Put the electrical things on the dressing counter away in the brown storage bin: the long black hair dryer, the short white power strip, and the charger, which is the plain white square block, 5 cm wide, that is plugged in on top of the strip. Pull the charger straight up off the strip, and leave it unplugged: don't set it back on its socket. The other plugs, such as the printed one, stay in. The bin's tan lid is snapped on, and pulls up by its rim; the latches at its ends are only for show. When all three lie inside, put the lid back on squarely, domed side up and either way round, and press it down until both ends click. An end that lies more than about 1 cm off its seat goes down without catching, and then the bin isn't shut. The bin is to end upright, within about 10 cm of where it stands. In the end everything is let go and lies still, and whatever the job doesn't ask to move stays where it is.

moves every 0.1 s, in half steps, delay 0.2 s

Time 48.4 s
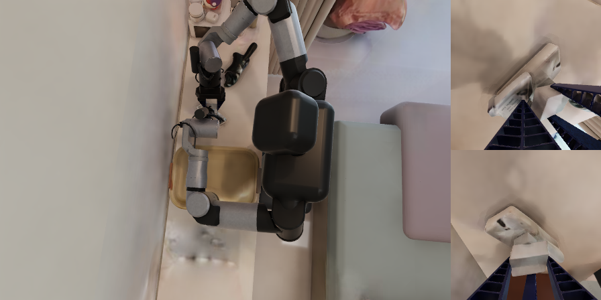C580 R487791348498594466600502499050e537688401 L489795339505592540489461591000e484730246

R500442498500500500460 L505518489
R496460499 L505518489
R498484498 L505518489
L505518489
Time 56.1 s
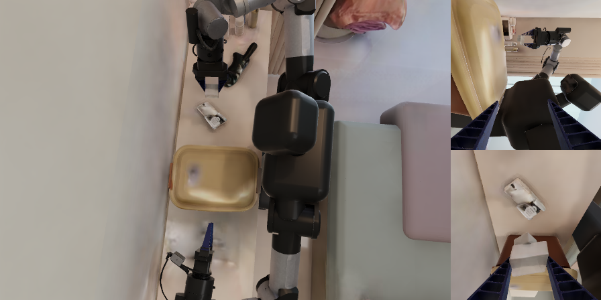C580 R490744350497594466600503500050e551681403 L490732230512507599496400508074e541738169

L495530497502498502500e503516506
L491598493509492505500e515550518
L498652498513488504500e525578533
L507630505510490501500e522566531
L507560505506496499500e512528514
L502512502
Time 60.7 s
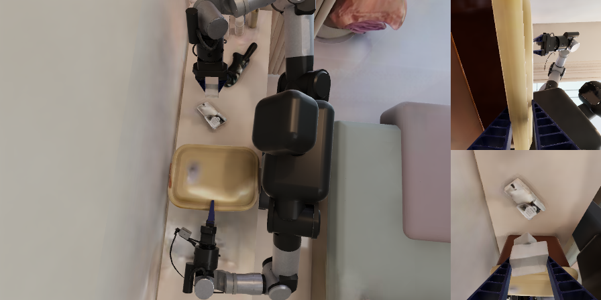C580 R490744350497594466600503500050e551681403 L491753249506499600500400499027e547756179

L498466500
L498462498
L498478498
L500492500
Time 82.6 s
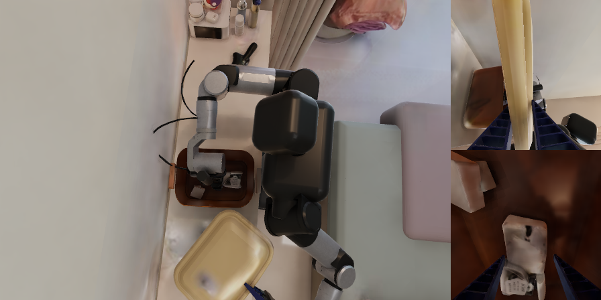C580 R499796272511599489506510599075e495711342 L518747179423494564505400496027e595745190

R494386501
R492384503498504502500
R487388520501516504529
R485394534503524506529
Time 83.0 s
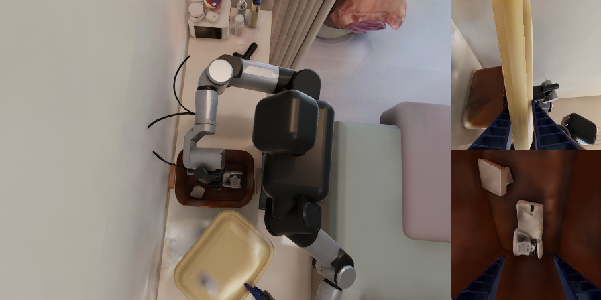C580 R499773273511599489506510599075e497699344 L518747179423494564505400496027e595745190

R483400551505528505518
R484404557507532505500
R480406559507536507500
R482406559507536507500e525460535
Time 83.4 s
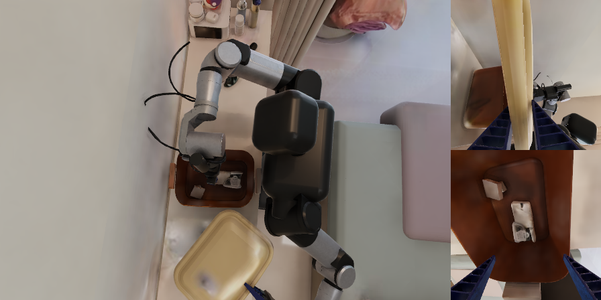C580 R497753281507599491524507597103e501688350 L518747179423494564505400496027e595745190

R487442534503520504500e513482520
R495480505
hold
hold
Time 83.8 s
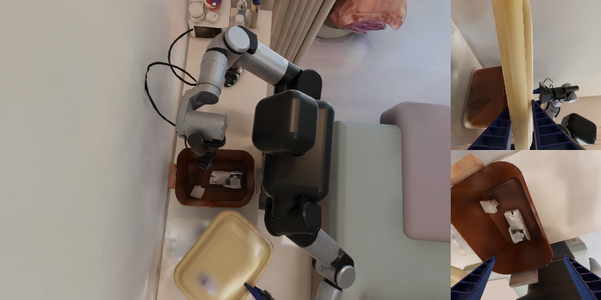C580 R494739290502600494541505591103e504681356 L518747179423494564505400496027e595745190

hold
R495500505498504500500e501500506
R480508519496514501500e502508526
R462522544496528501500e505520552
R447540568494540499500e510532573
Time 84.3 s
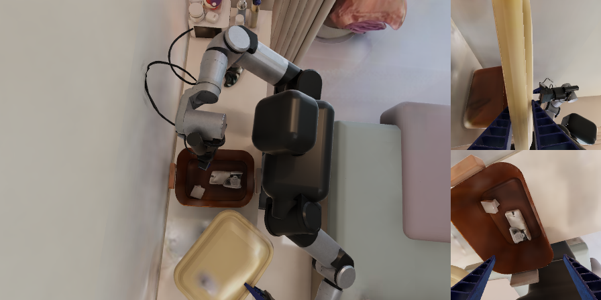C580 R493739291502600493543506590103e505682358 L518747179423494564505400496027e595745190

R440554593494550497500e519540594
R442570619494560497500e535548608
R451586642495568497500e552550616
R470600664501572494500e570550615
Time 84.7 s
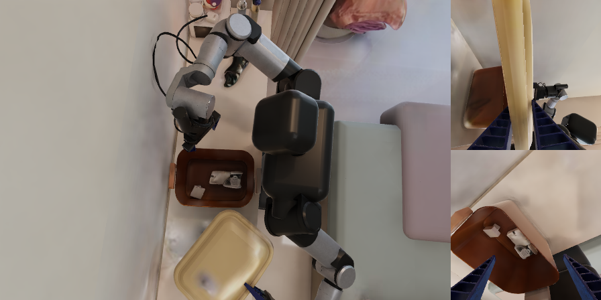C580 R481747306499599488568509572103e508688373 L518747179423494564505400496027e595745190

R495608680505574493500e587544607
R522610691509574493500e606534598
R551606693513572490500e616520583
R578598689517568490500e620506564
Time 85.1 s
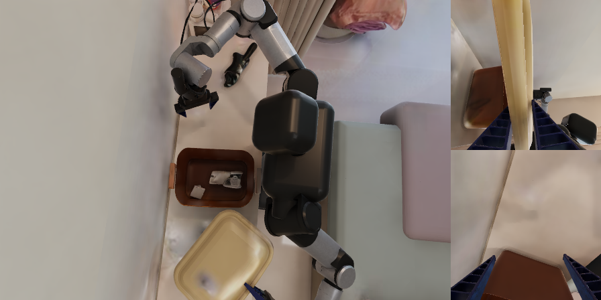C580 R476767340495599491596507528103e524696395 L518747179423494564505400496027e595745190

R599586676519562489500e619492546
R615570658521556489500e613480529
R620552639521550489500e601472514
R615536613519540491500e585468504
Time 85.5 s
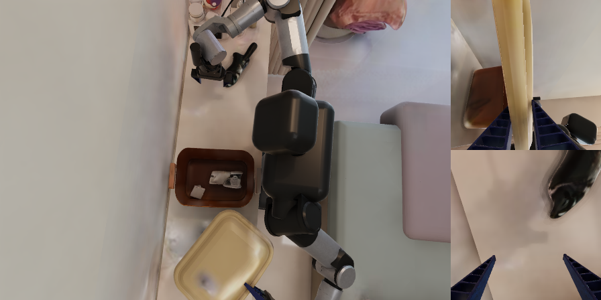C580 R491785378500600504598501481103e547697408 L518747179423494564505400496027e595745190

R599522587517532492500e568470497
R577512560513524494500e546476494
R545506534508514497500e527484494
R520502513e510492497
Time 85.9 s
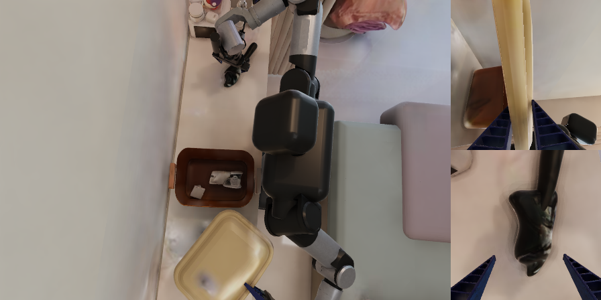C580 R512792400508598516589500455103e563692409 L518747179423494564505400496027e595745190

hold
hold
hold
hold
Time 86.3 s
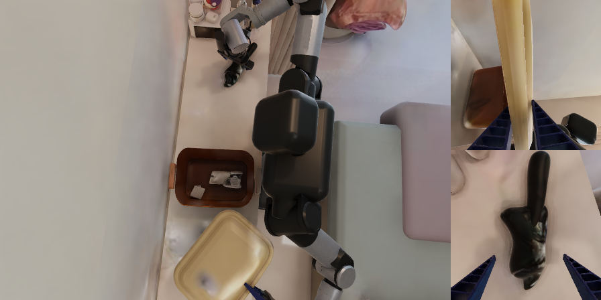C580 R516792403510598518587500451103e566690408 L518747179423494564505400496027e595745190

R501524504e492508503
R504568514e479524507
R514582512e475530509
R513546508e486518504
R505512503
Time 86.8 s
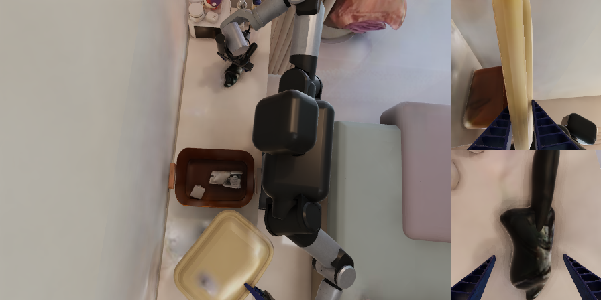C580 R516800405509598518588501452103e564692409 L518747179423494564505400496027e595745190

hold
hold
hold
R500502500500498500460
R500502500500498500460
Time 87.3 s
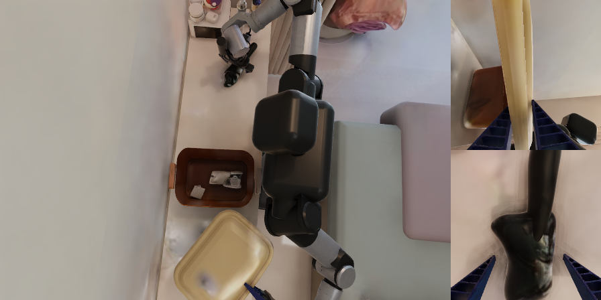C580 R517804406510598518587500451103e562694410 L518747179423494564505400496027e595745190

R500500500500500500460
R500500500500500500460
R500500500500500500460
R500500500500500500460
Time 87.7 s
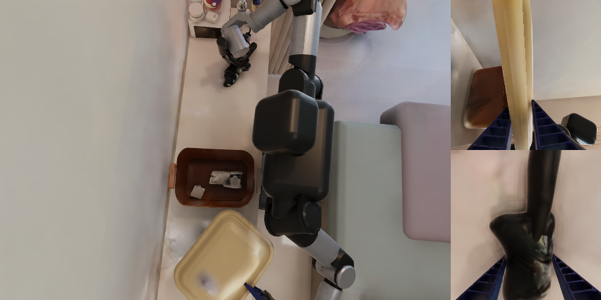C580 R517804406510598518588500452069e562694410 L518747179423494564505400496027e595745190

R500500500500500500460
R499454496500498500490
R499406494500494500490
R486384486500482502490
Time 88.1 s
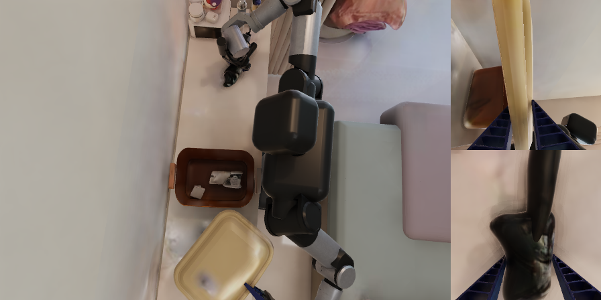C580 R517803405511598518588499452069e563693409 L518747179423494564505400496027e595745190

R486388472498472502490
R487390463496466501490
R487390463496464501490
R482390460496464503490
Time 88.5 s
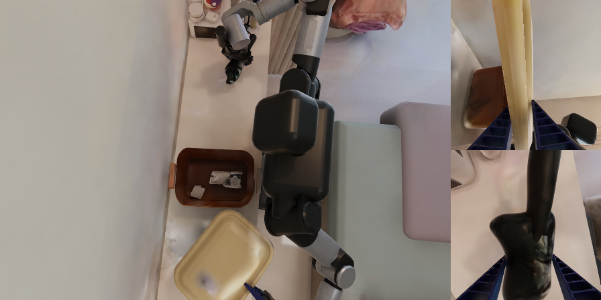C580 R517781401509598517594497465069e570687407 L518747179423494564505400496027e595745190

R485390462496464503490
R485390462496464503490
R485390462496464503490
R487434478497478505490
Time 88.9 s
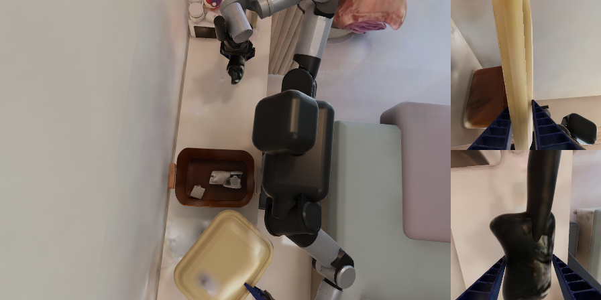C580 R515760392506599515599495491069e572685406 L518747179423494564505400496027e595745190

R491476493499494504490
hold
hold
hold
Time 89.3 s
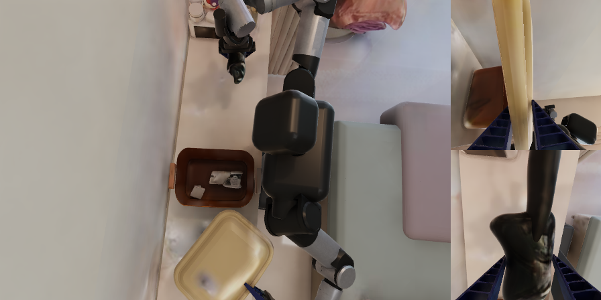C580 R514749388503599514600497504069e569685406 L518747179423494564505400496027e595745190

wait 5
R496500499e496502501
R484502488498494500490e484504502
R468502474494486503490e468508504
R456502460490478503490e452512507
R444500445488472504490e436516503
R434500428488466504490e419516499
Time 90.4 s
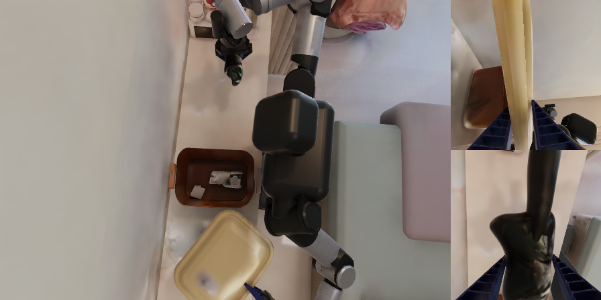C580 R509749384501599512599498510069e564686407 L518747179423494564505400496027e595745190

R430498415486462504490e408518492
R430494401486458504490e401514481
R432490386486456504490e395512470
R438488373488452504490e391508456
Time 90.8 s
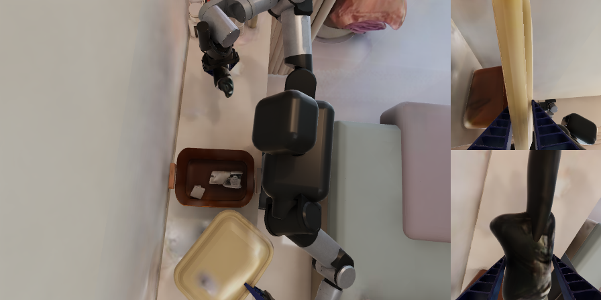C580 R496748369497600502594502535069e548689405 L518747179423494564505400496027e595745190

R447488364488450502490e391506442
R460488356490448501490e395502428
R474488352492448501490e404498416
R488490350494448501490e412494405
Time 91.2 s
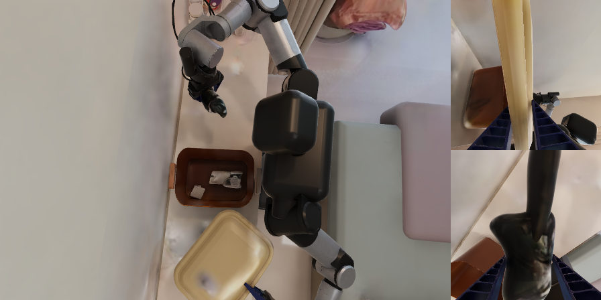C580 R485746342496600493576507564069e526691395 L518747179423494564505400496027e595745190

R500492353496450501490e423492397
R513496359500452500490e435490392
R524500367502454500490e449490390
R532504381502458500490e461492394
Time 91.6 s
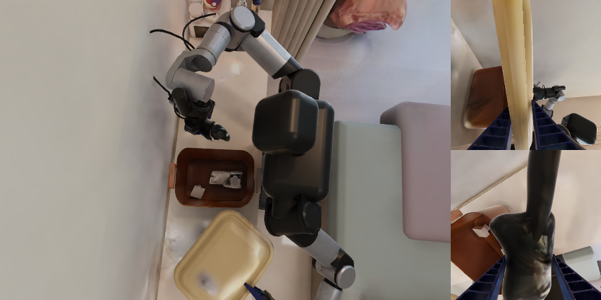C580 R483744312500599488548510587069e509690376 L518747179423494564505400496027e595745190

R538506394502462500490e475494403
R538510410504466499490e484494409
R538512424504472499490e491496420
R532510441504478499490e495498436
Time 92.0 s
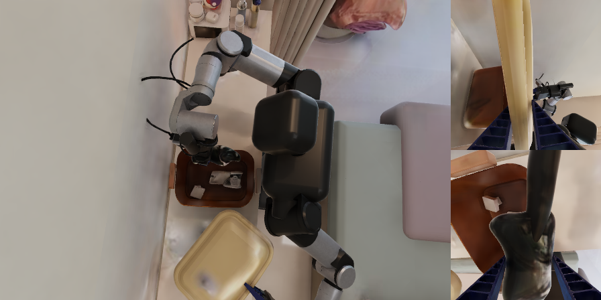C580 R490745288504600491520508598069e501689355 L518747179423494564505400496027e595745190

R525508458504484499490e498498454
R513506478502490500490e500498474
R505504493e501500492
hold
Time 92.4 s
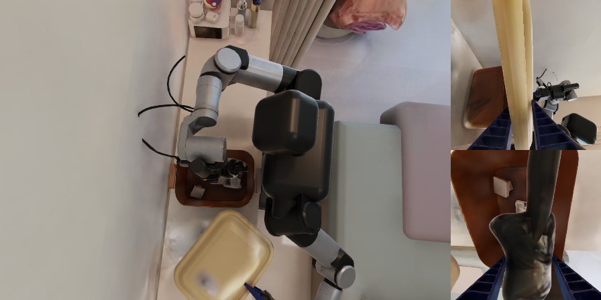C580 R496747278505600494506506600069e500688343 L518747179423494564505400496027e595745190

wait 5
R499510496e500502498
R498536488e497504496
R496570482500502500490e497508494
R495598480e495512493
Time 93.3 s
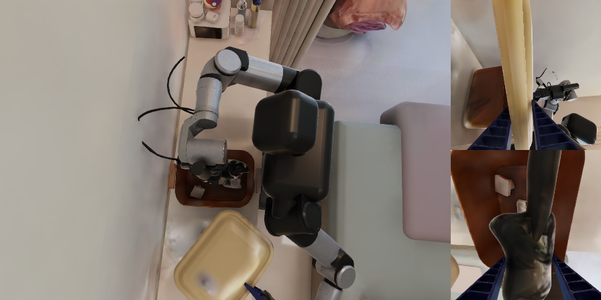C580 R497749276505600494505506600069e500689342 L518747179423494564505400496027e595745190

R496616486500502500490e495516491
R499622494498500500490e495518493
R503620506e495516495
R506608511e495516495
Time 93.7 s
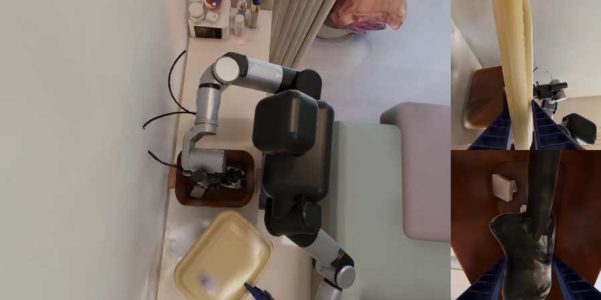C580 R496769272505600492506508600069e499691340 L518747179423494564505400496027e595745190

R506584515500500500490e497512496
R504552514e498506500
R503520508e498502502
R498504502
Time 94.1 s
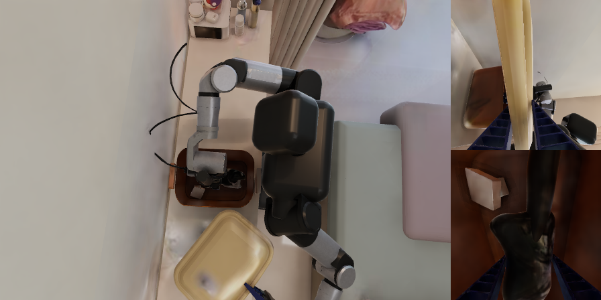C580 R496788273505599491506509599069e498694339 L518747179423494564505400496027e595745190

hold
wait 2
R500504500
R500506500
R500506500500502498514
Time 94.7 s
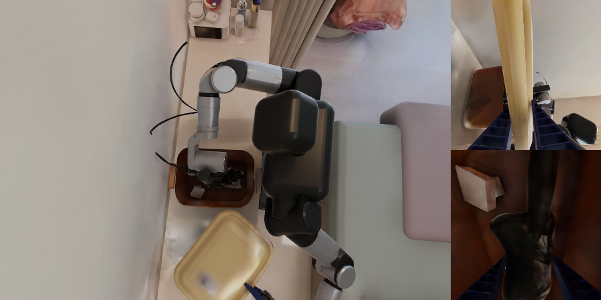C580 R496790274505600491506508599069e498694339 L518747179423494564505400496027e595745190

R500504500500502498513e497512505
R500502500500500500511
hold
hold
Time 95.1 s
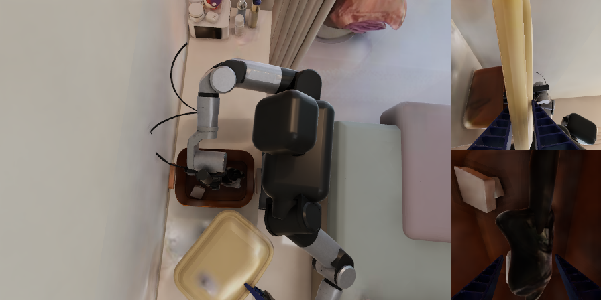C580 R496791274505599491506509599080e498695339 L518747179423494564505400496027e595745190

hold
hold
R500454502
R500408502
R491382495
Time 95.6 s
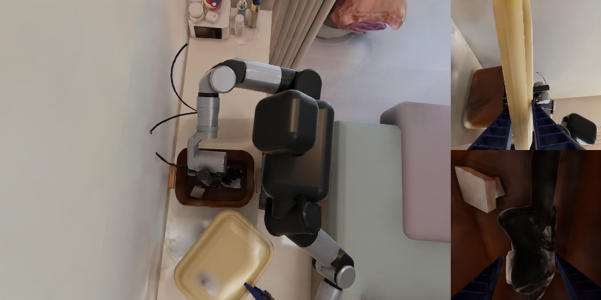C580 R497790274506599491506508599080e498695340 L518747179423494564505400496027e595745190

R494384497e508474515
R490384497e506482513
R489386495
R486384500
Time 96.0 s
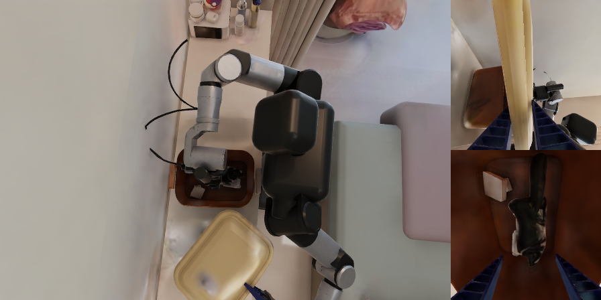C580 R497768274506600492506507600080e500687342 L518747179423494564505400496027e595745190

R484382500
R484384500e512476486
R482384500e511480478
R491430495
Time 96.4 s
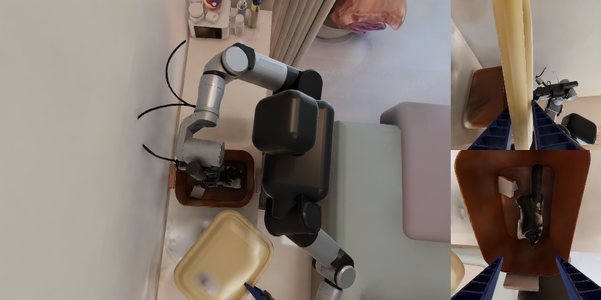C580 R495745275506600492506508600080e503681342 L518747179423494564505400496027e595745190

R495474495
hold
hold
hold
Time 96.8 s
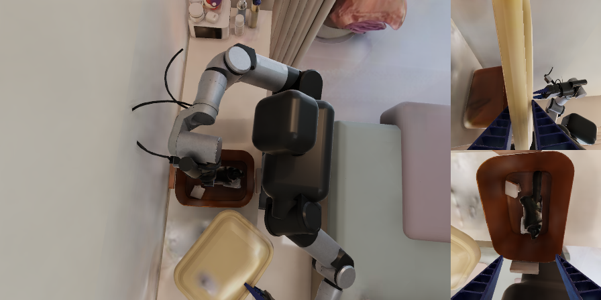C580 R493733275505599491506509599080e505678339 L518747179423494564505400496027e594746190

L493502509502502500490e496508501
L472510532508514501490e479522497
L448518566514528500490e455542492
L427520601516542500490e432558489
L418512626514552502490e410566490
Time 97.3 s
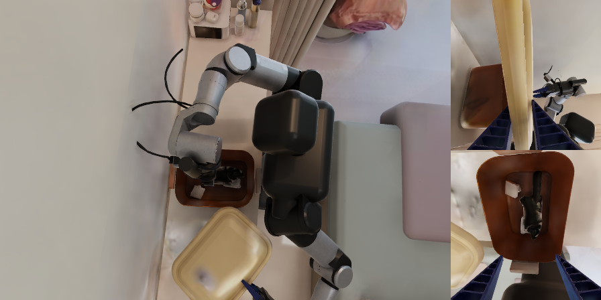C580 R493733275505599491506509599080e505678339 L514748184427491568504400492027e591749190

L417502647510560503490e392566493
L427488657503562504490e381560498
L441476659497562506490e376550505
L458468651491558509490e376536509
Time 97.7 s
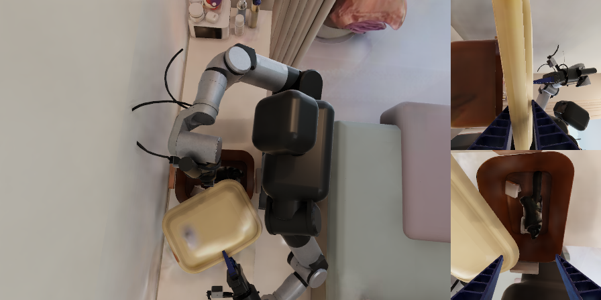C580 R493733275505599491506509599080e505678339 L498751210457485589497402482027e573761188

L474468635487550512490e385522512
L487470611486540512490e403512513
L495476583487530510490e423504513
L499484549493518507490e453500509
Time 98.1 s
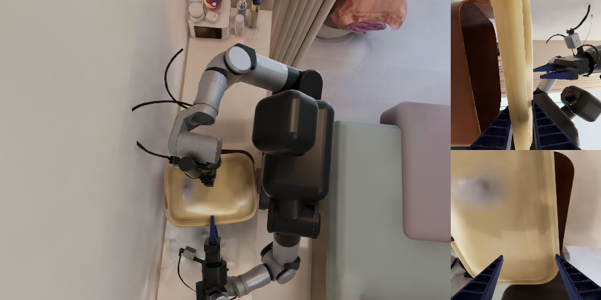C580 R493733275505599491506509599080e505678339 L490745239494491599497401491027e550767190

L499492520496508503490e480500503
L499498504
hold
hold
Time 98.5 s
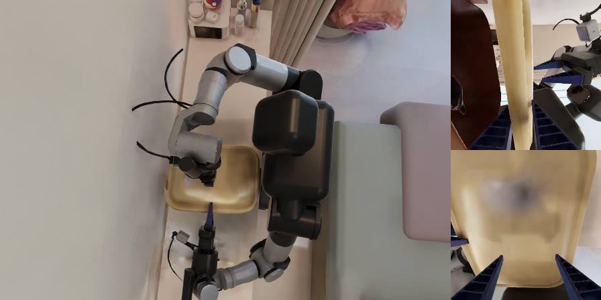C580 R493733275505599491506509599080e505678339 L490743247505496600500400496027e541768191

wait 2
L500522500e510504503
L504564499504500499490e527506502
L510576499e533506502
L508546499503498494490e522504501
L502512498
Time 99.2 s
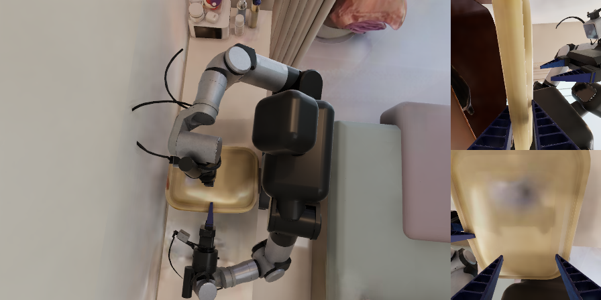C580 R493733275505599491506509599080e505678339 L490750247506495600501400495027e543768191

hold
hold
hold
hold
